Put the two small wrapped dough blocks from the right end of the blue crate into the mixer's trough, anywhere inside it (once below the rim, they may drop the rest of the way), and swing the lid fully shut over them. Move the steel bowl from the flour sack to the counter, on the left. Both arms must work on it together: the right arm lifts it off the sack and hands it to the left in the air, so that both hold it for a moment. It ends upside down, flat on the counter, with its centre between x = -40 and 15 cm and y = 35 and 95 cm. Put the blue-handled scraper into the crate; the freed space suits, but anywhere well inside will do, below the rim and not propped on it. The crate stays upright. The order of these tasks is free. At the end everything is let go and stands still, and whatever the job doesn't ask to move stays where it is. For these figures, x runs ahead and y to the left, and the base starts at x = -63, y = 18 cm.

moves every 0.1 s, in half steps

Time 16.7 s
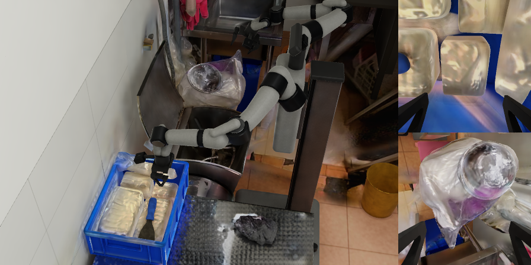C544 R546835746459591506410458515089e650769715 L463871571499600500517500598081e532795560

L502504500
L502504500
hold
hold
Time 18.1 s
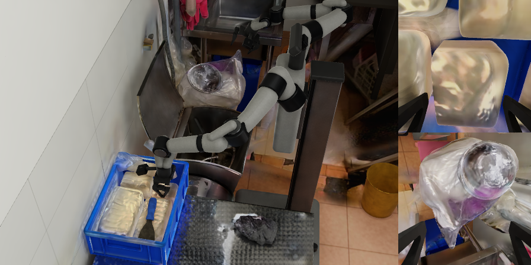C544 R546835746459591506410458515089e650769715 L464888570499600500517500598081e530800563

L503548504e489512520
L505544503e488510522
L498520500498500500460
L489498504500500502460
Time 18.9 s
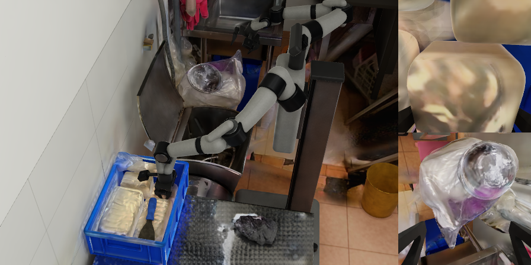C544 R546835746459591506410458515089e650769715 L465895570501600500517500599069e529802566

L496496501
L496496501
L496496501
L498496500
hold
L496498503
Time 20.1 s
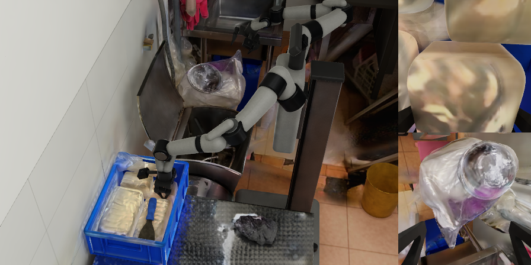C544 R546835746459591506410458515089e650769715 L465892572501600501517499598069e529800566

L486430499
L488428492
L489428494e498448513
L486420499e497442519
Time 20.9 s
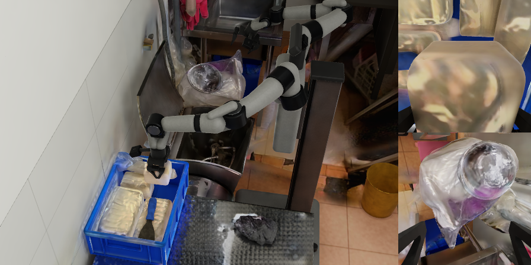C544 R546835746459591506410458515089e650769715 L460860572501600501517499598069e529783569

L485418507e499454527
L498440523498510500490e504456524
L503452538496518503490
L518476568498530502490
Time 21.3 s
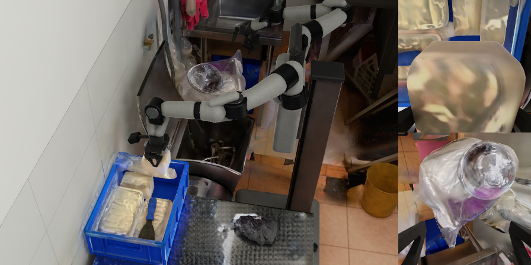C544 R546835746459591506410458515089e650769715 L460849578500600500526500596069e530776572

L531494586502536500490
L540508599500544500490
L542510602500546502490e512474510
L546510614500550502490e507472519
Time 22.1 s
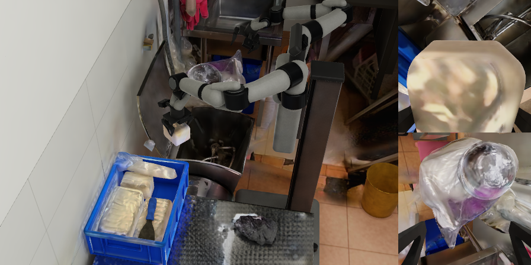C544 R546835746459591506410458515089e650769715 L477853619501600501578499563069e531771576

L545516620498552500490e483492554
L546514624498554502490e483490564
L547512626501554504490
L547512626502554502490
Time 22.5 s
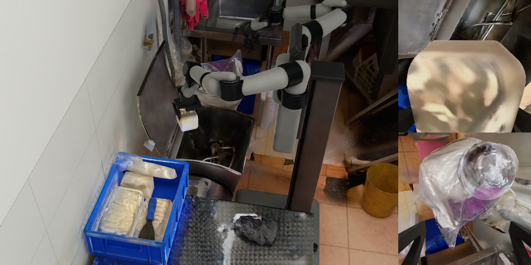C544 R546835746459591506410458515089e650769715 L487857646501600500596499527069e527770589

L547518620500552500490
L549530619498552500490
L550538621500550502490
L543556606500544502490
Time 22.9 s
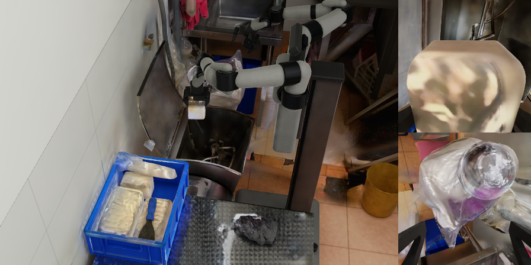C544 R546835746459591506410458515089e650769715 L496861667500600500600500496069e525772603

L536572589500536500490
L532596565500526498490
L528606554500520498490
L520622535500510500490
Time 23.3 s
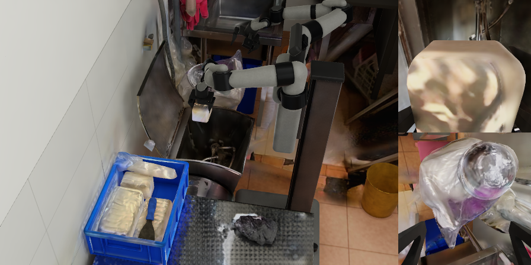C544 R546835746459591506410458515089e650769715 L502881681500600499597499476069e522784617

L517628527
L517628517
L517622515e506602523
L515602518e510588521
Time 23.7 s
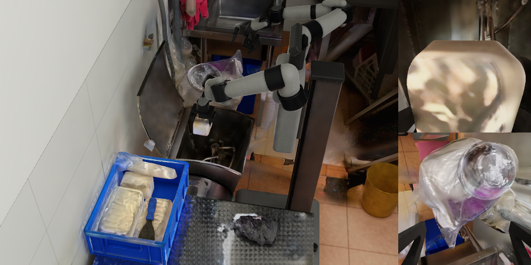C544 R546835746459591506410458515089e650769715 L502902683499600499597500475069e522800622

L519588515
L517578513
L514576512
L512566508
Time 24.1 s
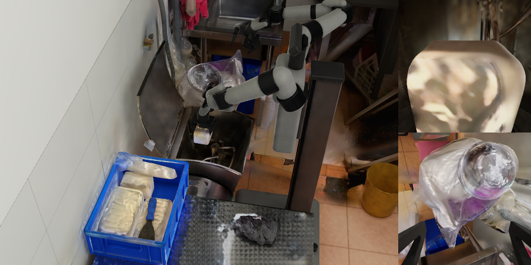C544 R546835746459591506410458515089e650769715 L503919684499600499597500476069e525813626

L514554508
L512530510502504498523
L512512510502504498523
L508502509500504500520
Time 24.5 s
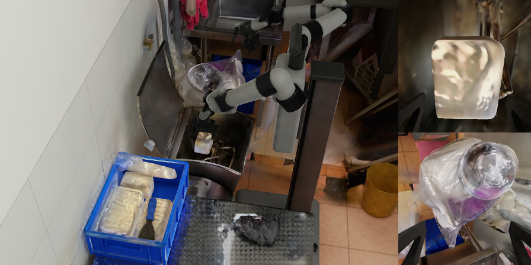C544 R546835746459591506410458515089e650769715 L504924685500600500597500475089e527817628

L507504505
L506506501
L504506497
L504506499
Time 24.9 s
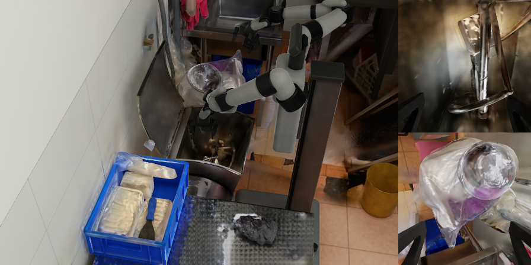C544 R546835746459591506410458515089e650769715 L504924685500600500597500474090e527816628

L504504499
L506504499
L506504499
hold
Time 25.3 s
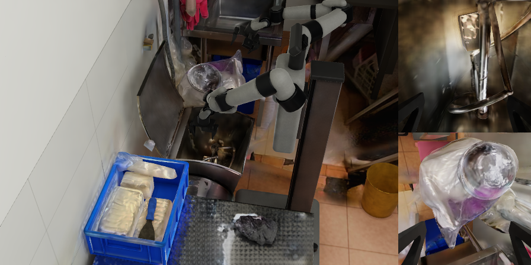C544 R546835746459591506410458515089e650769715 L504924685500600499597500474090e527816628

hold
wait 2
L500484498
L498468498
L493434497
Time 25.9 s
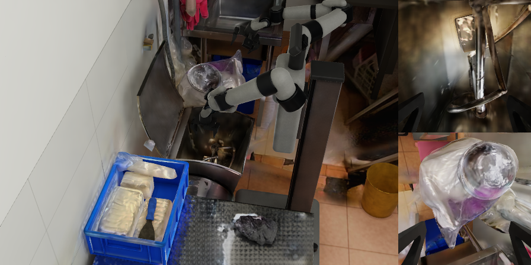C544 R546835746459591506410458515089e650769715 L506920686501600500596499472090e526814627

L486412488
L484386489
L481372487
L479366485
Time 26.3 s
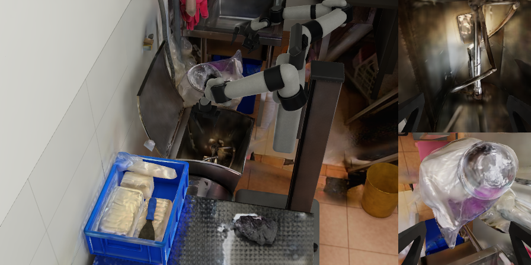C544 R546835746459591506410458515089e650769715 L505902685501600500596499472090e522801622

L481366483e490414457
L479370473500492502500e496422452
L474376466500488502500
L462392446498480502500
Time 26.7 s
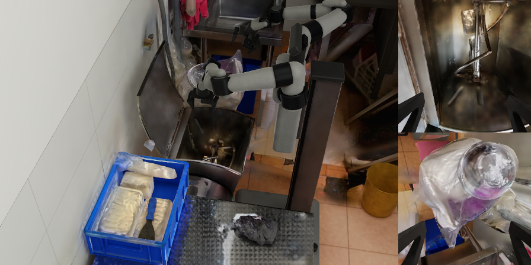C544 R546835746459591506410458515089e650769715 L502874680500600500597500478090e521784612

L459404438500474502500
L449426418500464500500
L438440403500456500500
L428464391498450500500
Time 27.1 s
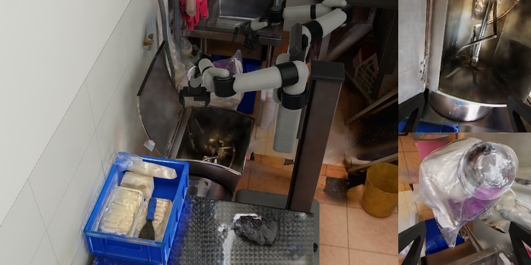C544 R546835746459591506410458515089e650769715 L494861666501600500600499498090e523776601

L428478389500448500500
L427490387500446500500
L428498381500444500500
L431502382500444500500
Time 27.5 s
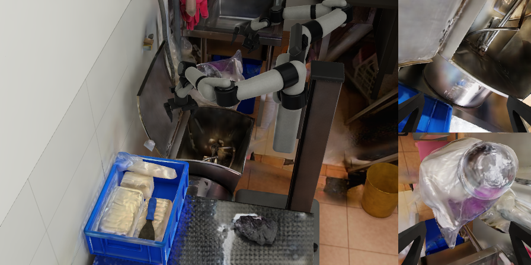C544 R546835746459591506410458515089e650769715 L477858642499600500593501538090e524777588

L431500386502444500500e511494470
L431500386502444498496e509490482
L427492387500446502500
L426488393500448502500
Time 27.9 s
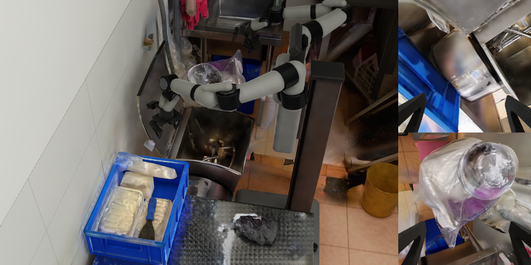C544 R546835746459591506410458515089e650769715 L465858622499600501575500566086e525777584

L434498390500448500500
L438514391504448501500
L438520399507450507500e490518512
L441540405513454514500e495526493
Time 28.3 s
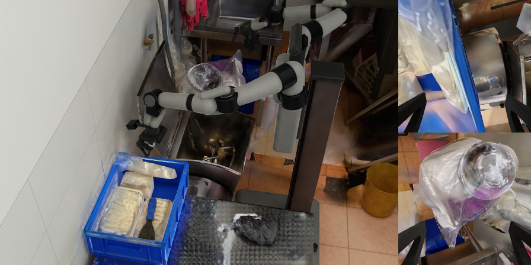C544 R546835746459591506410458515089e650769715 L451859599496600502545500589086e524780584

L444550414516458522500
L459556430518466521500
L469550428513470518500
L476534447511478514500
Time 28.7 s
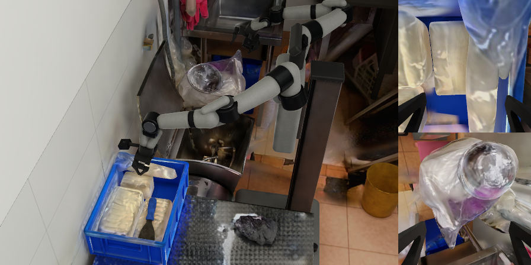C544 R546835746459591506410458515089e650769715 L441870584479597510523495597086e524787579

L482522467508484511500
L489508486505492505500
L495500493
L498496498
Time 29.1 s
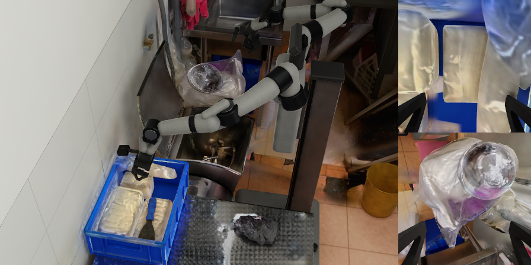C544 R546835746459591506410458515089e650769715 L440872581476596511518493598086e524789577

L498496500
L498496498
L498496498
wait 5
L495516505
L491530508
L488550510
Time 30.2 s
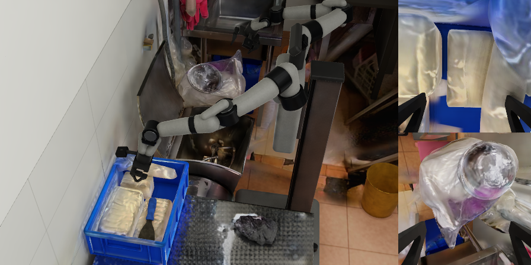C544 R546835746459591506410458515089e650769715 L438872579474596511516493598086e523790578

L489564520
L492562522
L493556519
L493550516
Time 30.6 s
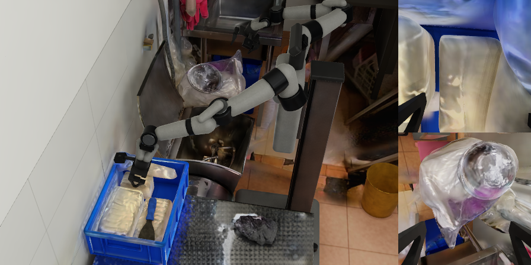C544 R546835746459591506410458515089e650769715 L435883581474596511517493598086e519797587

L495552515e488538522
L498552514
L504554511
L504534510500502498460
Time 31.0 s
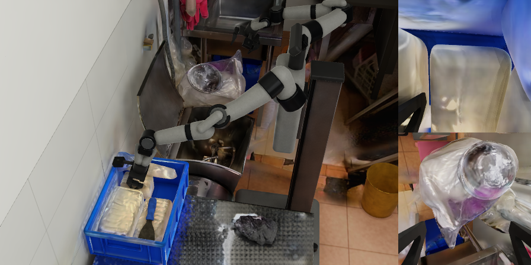C544 R546835746459591506410458515089e650769715 L433890583474596512517493598080e518804588

L509522506500502498460
L508510501500502498460
L508510501499500496460
L506510501499500496460
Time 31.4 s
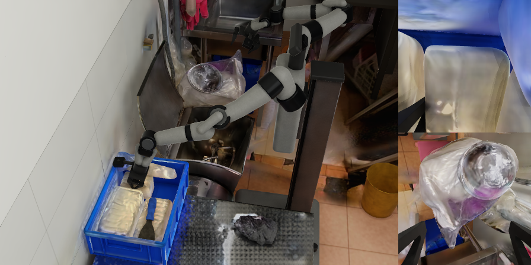C544 R546835746459591506410458515089e650769715 L433891583474596512517492598069e518805588

L508512501497500496460
L508510501
L506508501
L506508499
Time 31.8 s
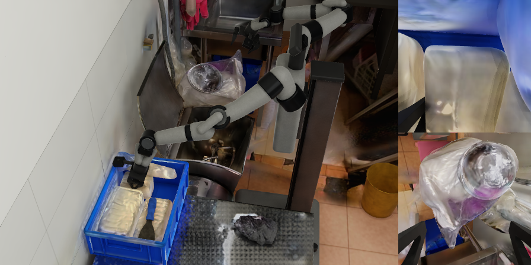C544 R546835746459591506410458515089e650769715 L433891583474596511518493598069e518805588

L506508501
L506508501
L504508501
L504506499
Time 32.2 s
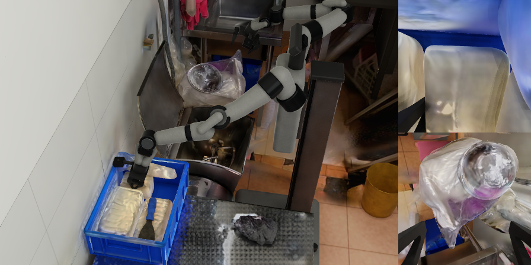C544 R546835746459591506410458515089e650769715 L433891583474596512517493598069e518805588

L506506501
L504506501
L504506499
L506508499
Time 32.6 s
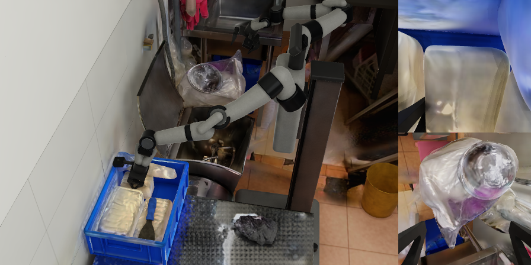C544 R546835746459591506410458515089e650769715 L433891583474596511517493598069e517805589

L504506499
L504506499
L504506497
L504506499
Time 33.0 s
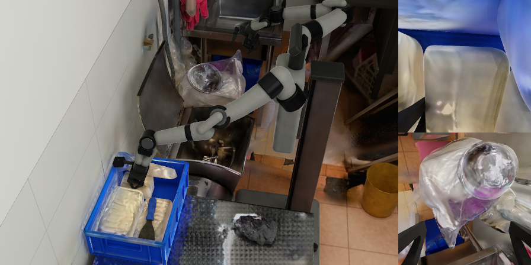C544 R546835746459591506410458515089e650769715 L433891583474596511517493598069e518805589

L506488499
L508470499
L507444495
L495416493
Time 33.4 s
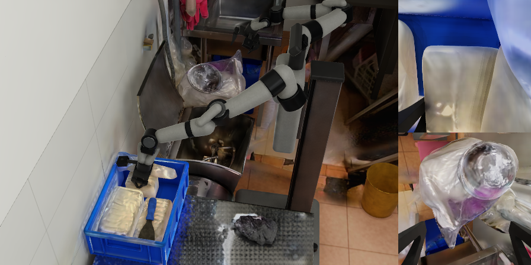C544 R546835746459591506410458515089e650769715 L439891584480597511518492598069e518800590

L482394491501498508490
L468374493502500514490e520436452
L467354496501500516490e524430441
L479354494500500512490
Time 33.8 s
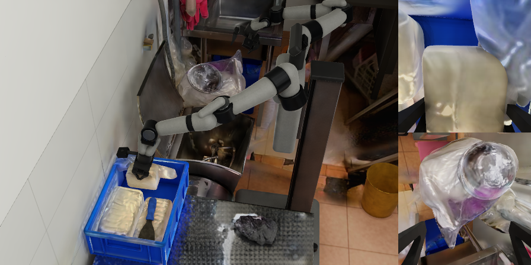C544 R546835746459591506410458515089e650769715 L440876584480597512518491598069e521791584

L485358486498500511490
L483360493500500512490
L489376508500506512490
L495392519498512513490
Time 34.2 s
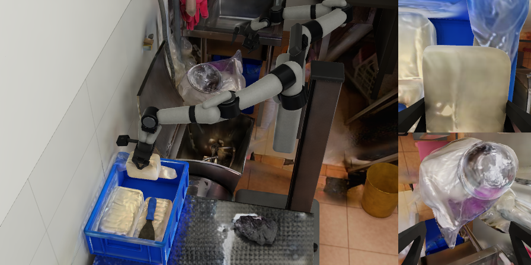C544 R546835746459591506410458515089e650769715 L442859584480597511520493598069e525781579

L513422538497526509490
L525438548495536509490
L538456568495546507490
L544466576493554507490
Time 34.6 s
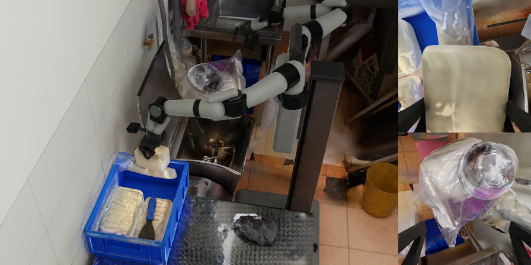C544 R546835746459591506410458515089e650769715 L452856594485598512546496589069e530775574

L547472583493558507490e528470477
L551476584495558507490e523474482
L553482582495556505490
L553482580493556505490
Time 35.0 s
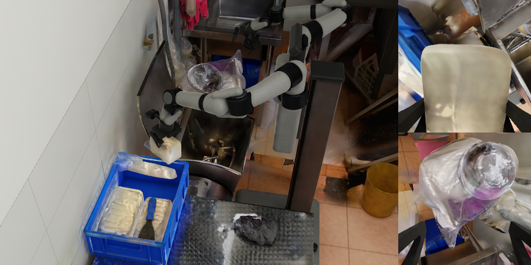C544 R546835746459591506410458515089e650769715 L465858609491599511577500564068e534772571

L554484586494558503490
L556486590494560503490
L555488594494560503490
L555488596495560505490
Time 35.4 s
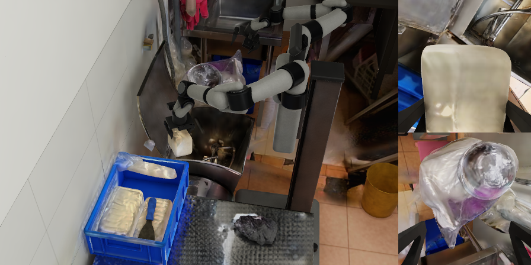C544 R546835746459591506410458515089e650769715 L480862624499600507595499530068e534769575

L552494597495560507490
L551502595493560505490
L552526590494556503490
L550544587494552503490e471526544
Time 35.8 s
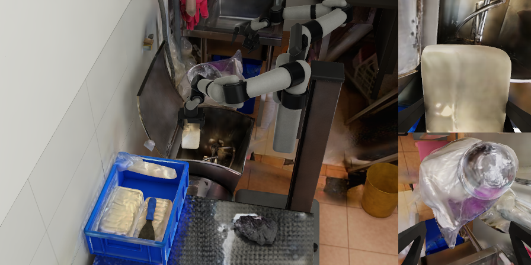C544 R546835746459591506410458515089e650769715 L490868638502600502600498496068e531769582

L539564570497540505490e466546538
L534580557498530502490
L521596539500516502490
L503604530503508504490
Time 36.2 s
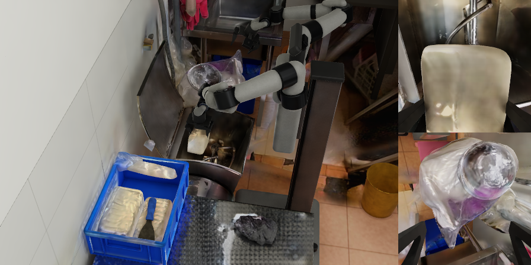C544 R546835746459591506410458515089e650769715 L499889648503600499597497475068e523784590

L498606523503504506490
L502606520
L500588522
L496568523e499564516
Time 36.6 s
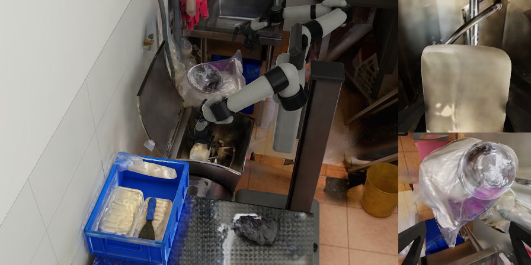C544 R546835746459591506410458515089e650769715 L501910649502600498597497475068e521800595

L491558518e502556512
L487558517
L486548513
L486534515
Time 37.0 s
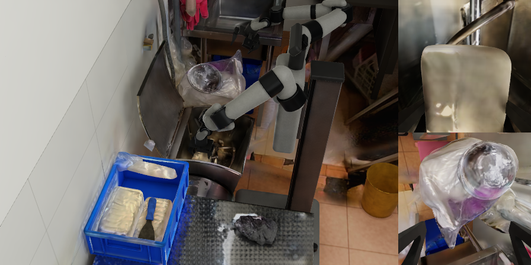C544 R546835746459591506410458515089e650769715 L501924649503600498597497475068e522812598

L485508517505502503523
L484492515505502503523
L484486515505504503521
L486488511
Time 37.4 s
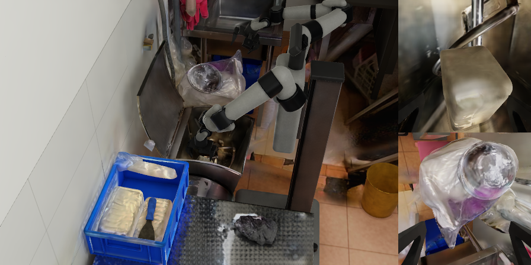C544 R546835746459591506410458515089e650769715 L501926651502600499597498474090e522814599

L487490506
L487488504
L488490502
L494494501
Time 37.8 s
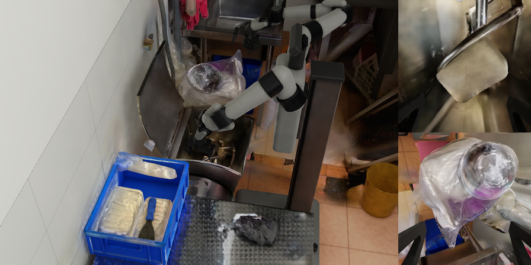C544 R546835746459591506410458515089e650769715 L499925652501600500596499474090e522813599

hold
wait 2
L500482502
L500464502
L498432498
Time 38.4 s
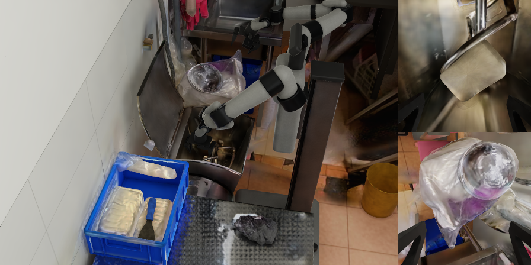C544 R546835746459591506410458515089e650769715 L500920654500600501596500472090e521809598

L496410490
L490384492
L489372494
L482378489504494501500
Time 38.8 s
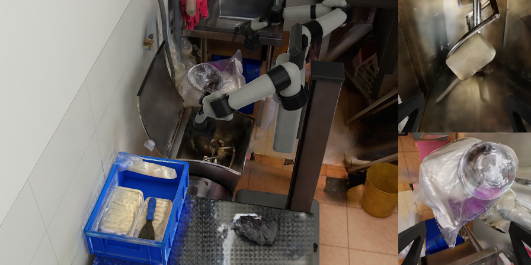C544 R546835746459591506410458515089e650769715 L499897654500600502596500472090e522794592

L475390482510492500500e519432444
L457406465524488498496e532446415
L441416456534486498500
L421428441544482496491
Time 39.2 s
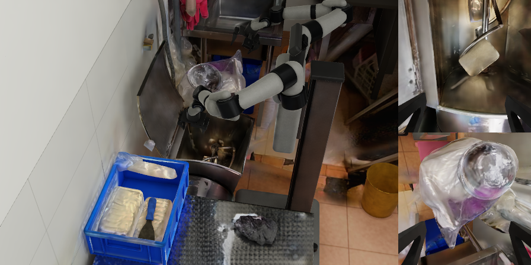C544 R546835746459591506410458515089e650769715 L490878650501598522597504478084e527783577

L416436440552480495494
L416444438554478493491
L420456429551476491494
L421456435553478491491
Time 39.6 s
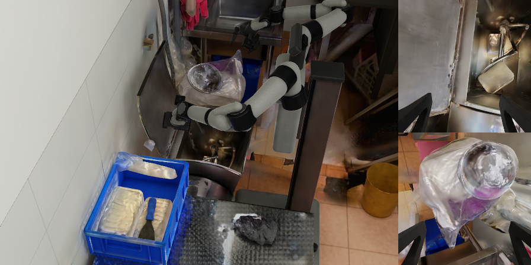C544 R546835746459591506410458515089e650769715 L473864641499582558599508491072e536783563

L422454439555480490495
L420456437553480491491
L422460439553480491494
L423460443554480493492e496560487
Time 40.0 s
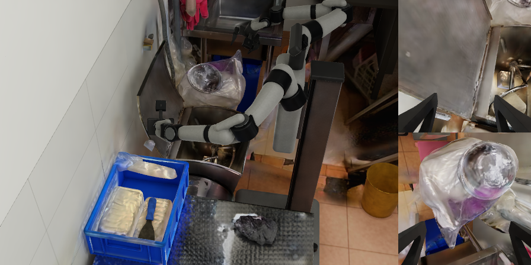C544 R546835746459591506410458515089e650769715 L456851630492553584600505506060e537790558

L425460446554482493495
L439472454547486492493
L449482462539488491500
L467486484529492493500
